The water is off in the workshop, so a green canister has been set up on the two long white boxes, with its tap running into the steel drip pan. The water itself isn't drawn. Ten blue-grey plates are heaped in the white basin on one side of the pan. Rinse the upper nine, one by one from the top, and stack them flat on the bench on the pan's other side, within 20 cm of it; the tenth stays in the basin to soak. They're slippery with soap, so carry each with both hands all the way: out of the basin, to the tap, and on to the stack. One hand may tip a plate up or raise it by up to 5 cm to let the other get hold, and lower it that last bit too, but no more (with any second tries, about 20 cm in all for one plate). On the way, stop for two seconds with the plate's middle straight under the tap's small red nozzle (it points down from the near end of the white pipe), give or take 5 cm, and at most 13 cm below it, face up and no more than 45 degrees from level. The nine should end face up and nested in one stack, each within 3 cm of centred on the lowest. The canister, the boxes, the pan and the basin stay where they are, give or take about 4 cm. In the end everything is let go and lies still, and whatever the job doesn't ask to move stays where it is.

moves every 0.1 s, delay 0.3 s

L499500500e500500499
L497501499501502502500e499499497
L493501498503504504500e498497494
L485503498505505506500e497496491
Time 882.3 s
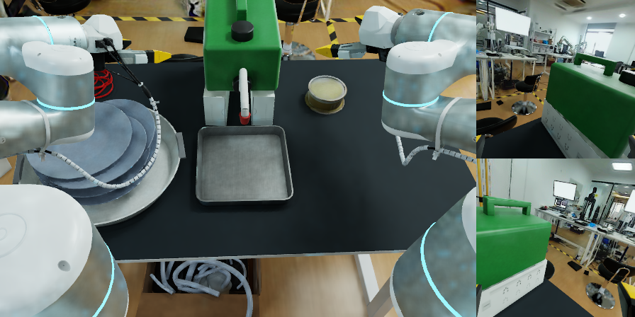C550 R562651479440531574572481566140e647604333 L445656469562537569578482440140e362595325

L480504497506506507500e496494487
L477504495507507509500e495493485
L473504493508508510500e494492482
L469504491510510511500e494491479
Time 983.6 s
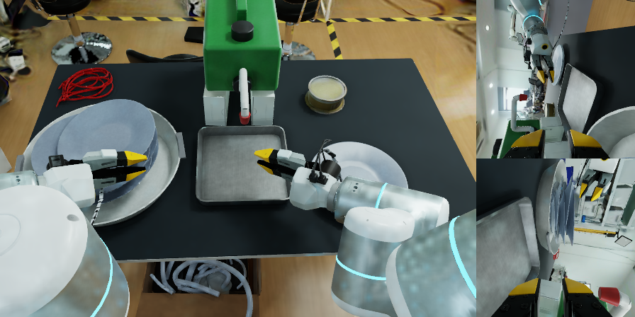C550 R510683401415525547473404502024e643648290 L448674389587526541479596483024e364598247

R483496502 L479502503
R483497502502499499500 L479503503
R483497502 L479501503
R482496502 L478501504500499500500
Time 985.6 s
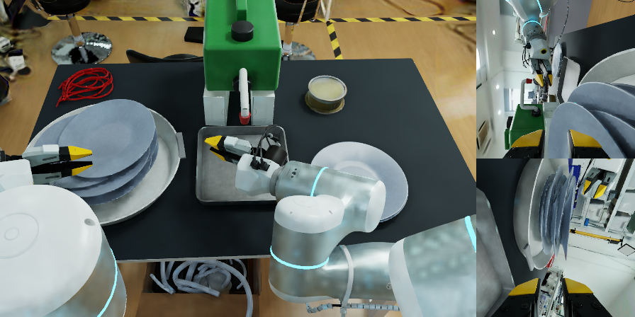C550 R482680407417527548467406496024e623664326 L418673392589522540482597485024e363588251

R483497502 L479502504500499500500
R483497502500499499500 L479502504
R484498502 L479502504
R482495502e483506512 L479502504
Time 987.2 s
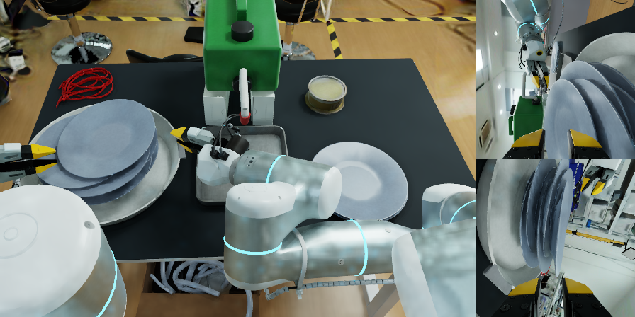C550 R462677411417529548464407495024e602669345 L398675394589521540483598486024e361589256

R494499500 L491500502
R494498500 L491501502
R495499500 L491501502
R494498500 L492501502
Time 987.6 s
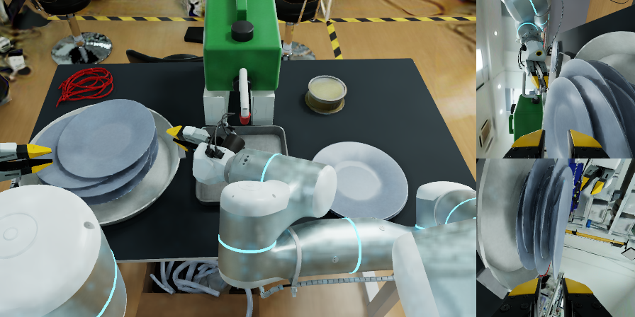C550 R460677412417529548464407495024e599670346 L395675395589521540483598486024e361589257

R495499500 L492500502
R495499500 L492500502
R495499500 L492500502
R494499500 L492500502
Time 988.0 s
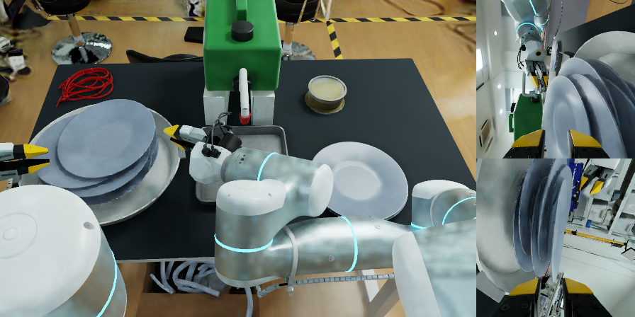C550 R458676412417529548464407495024e597670348 L393675395589521540483598486024e361589257

R494498500 L492500502
R495499500 L492501502
R495499500 L492501502
R497499499 L494500502
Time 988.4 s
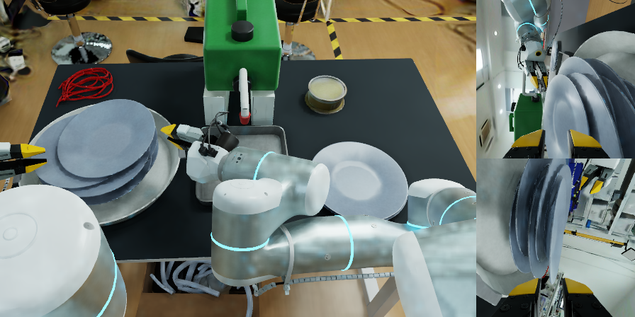C550 R457676413417529548464407495024e596670348 L392675395589521540483598486024e361589258

R498499499 L496500502
R498499499 L497500502
R498499499 L497500501
R499499499 L497500501
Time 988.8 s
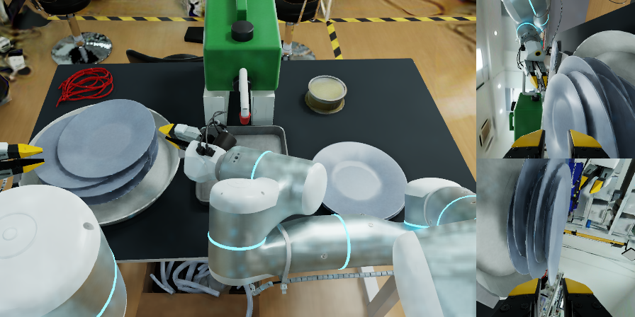C550 R456676413417529548464407495024e594670349 L390675395589521540483598486024e360589258

L497500501
L496500501
R499499499 L496500501
R499499499 L497500501
L498500501
L498500501
L498500501
L498500501
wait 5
R495502503
R491503505
R489505507
R490505507
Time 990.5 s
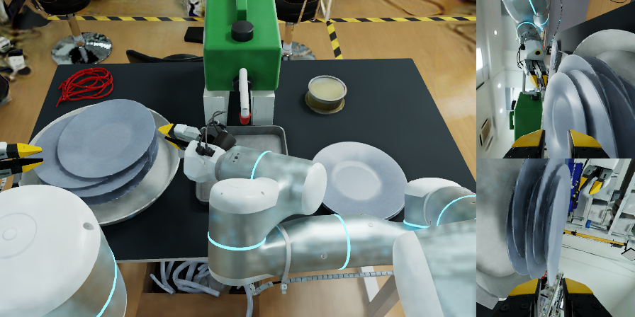C550 R455676413417529548464407495024e594670349 L390675396589522540483598486024e360589258

R491505507
R492504506
R493504505
R494504505
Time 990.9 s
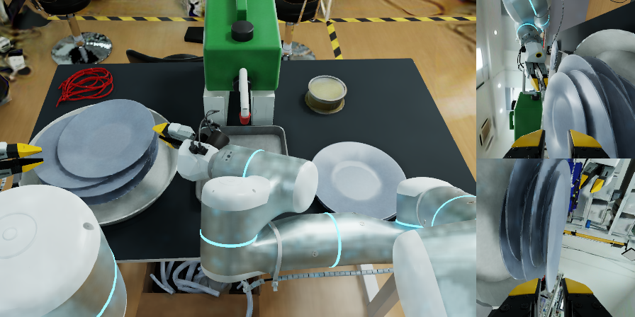C550 R451677415417529548465406496024e591671350 L390675396589522540483598486024e360589258

R495504505
R495503504
R495503504
R496503504
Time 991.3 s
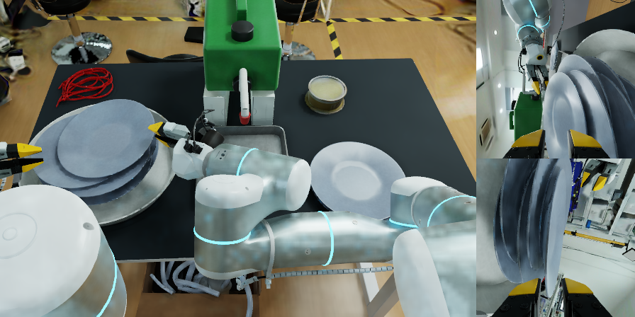C550 R449678416417529548465406495024e588672351 L390675396589522540483598486024e360589258

R496503504
R496503503
R496503503
R497503503
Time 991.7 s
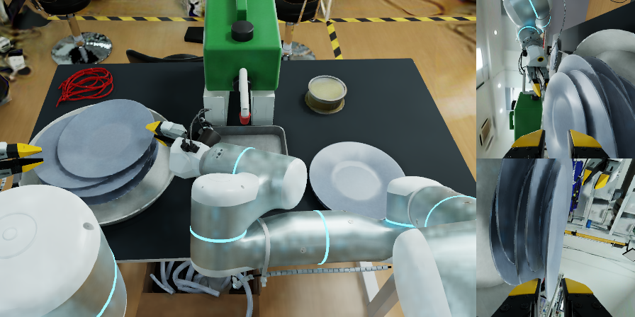C550 R447679418417529548465407495024e586672351 L390675396589522540483598486024e360589258

R497502503
R496502503
R496502503
R496503503
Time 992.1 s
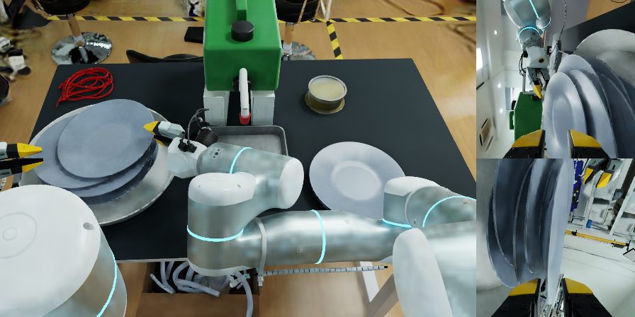C550 R446680418417529548465407495024e585673351 L390675396589522540483598486024e360589258

R496503503
R497502503
R499501502
R499501502
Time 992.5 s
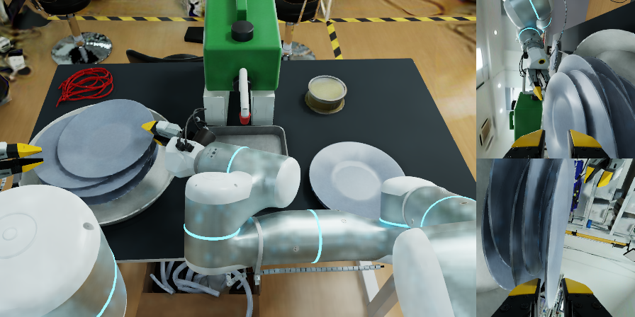C550 R444680419417529548465407495024e584673352 L390675396589522540483598486024e360589258

hold
hold
hold
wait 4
R500500500501500500476 L500500500500500500505
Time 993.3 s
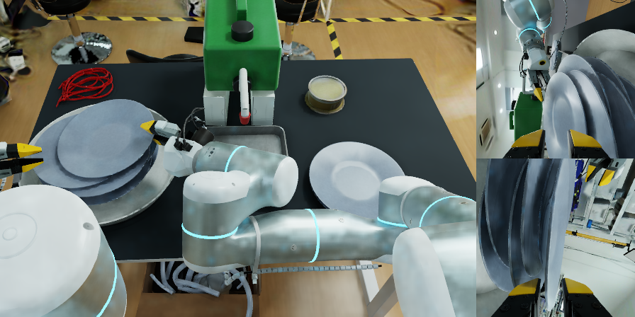C550 R443681420417529548465407495024e583673352 L390675396589522540483598486024e360589258

R500499500501500500476 L500500500500500500505
R501500500500500500489
hold
R502496500496501508500 L503500502
R502493500493501515500 L506501503
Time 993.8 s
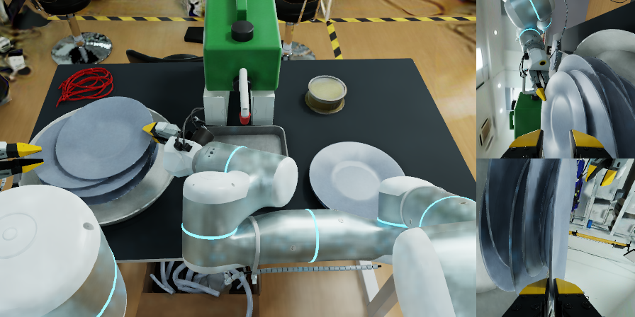C550 R443681420417529548464407495004e583674351 L390675396589522540483598486028e360589258

R505497500494501511498 L509501504
R506500501497501505498 L511501504
R502496501 L512501504
R501495500 L512501504
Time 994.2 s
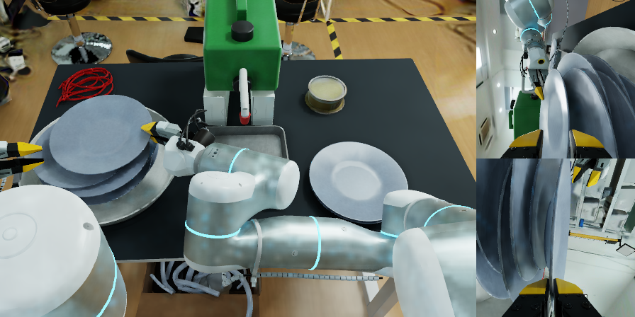C550 R443680420414522546474403500004e584677346 L390676397588522541482597486028e360589258

R501495500 L512501503
R500495500 L511501503
R501495500 L510501503
R501496500 L510501502
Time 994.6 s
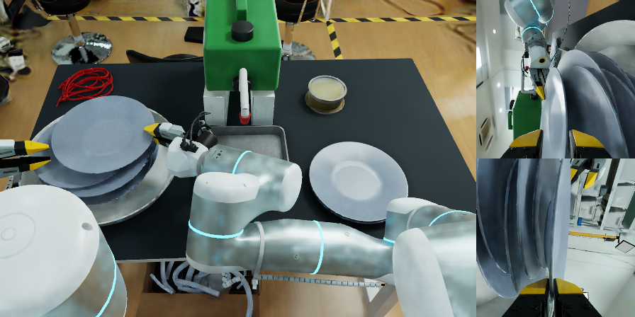C550 R444681420414521546477403501004e585679343 L393676398588522541482597486028e360590259

R501496500 L509501502
R501496500 L508501502
R501495500 L507501502
R500495501 L507501501
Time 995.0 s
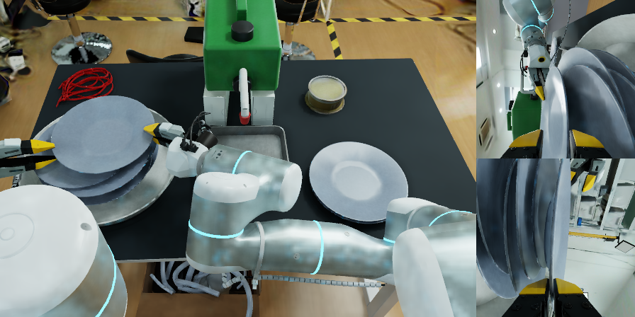C550 R444681420414521546477403501004e585679343 L396677399589522541482597486028e360591260

R500497501 L507501501
R501498501 L507501501
R501498501 L507501501
R501498501 L507501501
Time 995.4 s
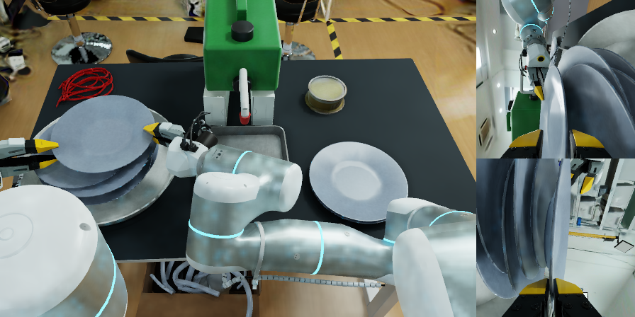C550 R444680420414521546477403501004e585679343 L397677400589522541482597487028e360591260

R500498500 L507501501
R500498500 L507501501
L507501501
L507501502
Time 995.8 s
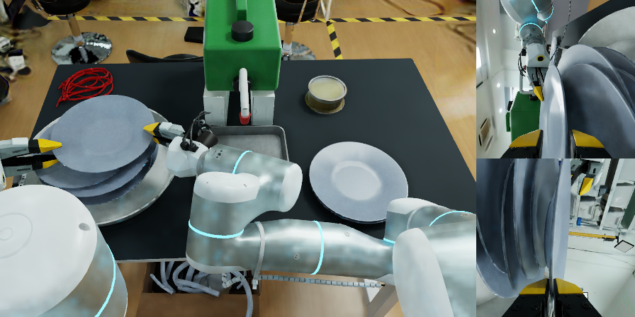C550 R444680420414521546477403501004e585679343 L399678401589522541482597487028e359592260

L507500501
L505500501
L503500500
L502500500
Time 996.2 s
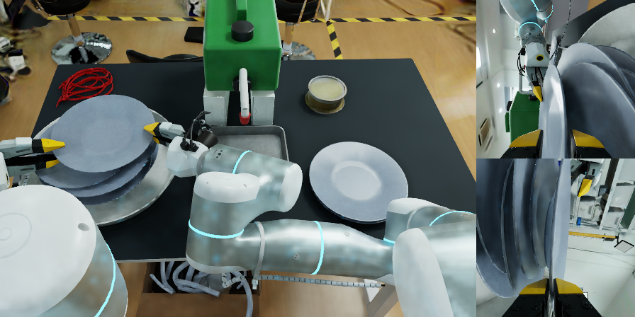C550 R444680420414521547477403501004e585679343 L400678401589522541482597486028e359593261

hold
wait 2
R501500501 L501500499500500500471
R500499500 L501499500500500500471
L501499500500500500484
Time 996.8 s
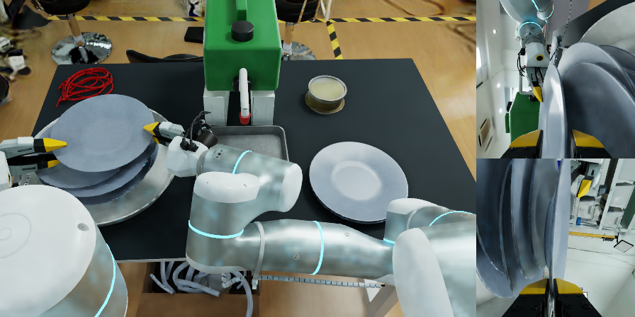C550 R444680420414520547478403501004e585679343 L401678402589522541482598486028e359593261

hold
R506501498 L506498498
R512501497 L512498497
R515501496 L516498496
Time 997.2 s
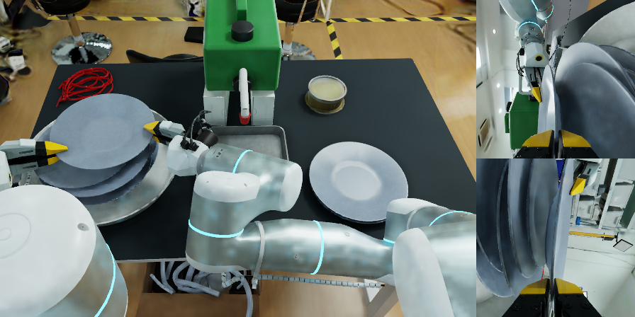C550 R444679420414520547478402501003e586679343 L401678402589522541482597486004e359593261

R514502496 L516499495
R514502496 L516499495
R515502496 L516498495
R515502495 L516498495499500499497
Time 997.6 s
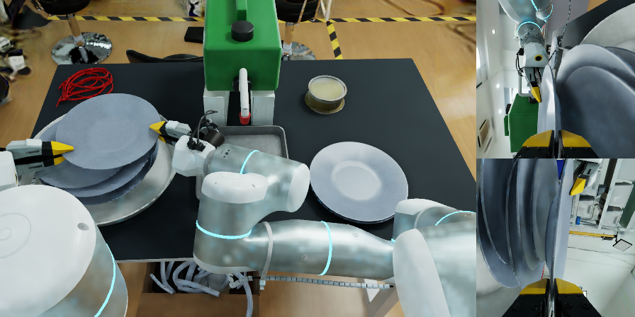C550 R448679419414520547478403501003e590678341 L406678401589522541482597487004e359593260

R515502495 L516499495
R511502497 L512499496
R511502497 L512498496
R512502496499500500498 L513499496
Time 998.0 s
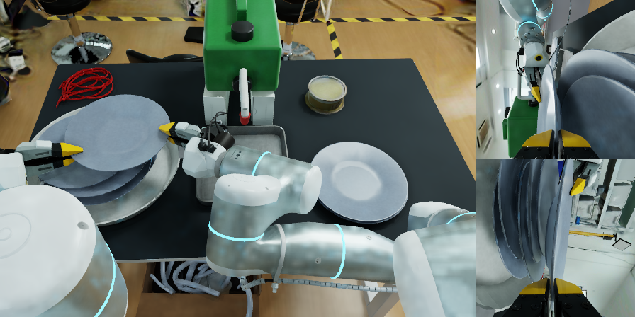C550 R454678418414520547478403501003e595677339 L411678400589522541482597486004e360593259

R515502496 L516499495
R515502496 L516499495
R515502496 L517498495499500499497
R515502496498500500498 L517498495
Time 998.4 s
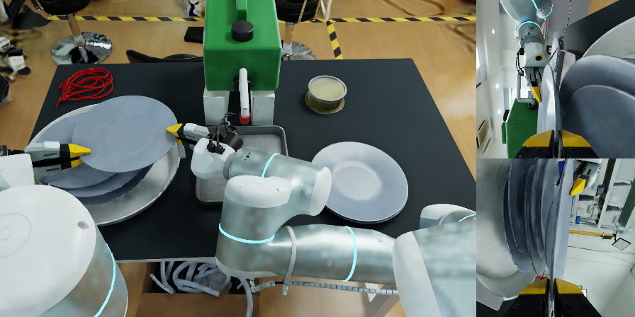C550 R459678417414520547478402501003e600675337 L416678399589522540482597486004e360593258

R516502496 L517498495
R516501496 L517498495
R511502497 L512499496
R511503497 L512499496
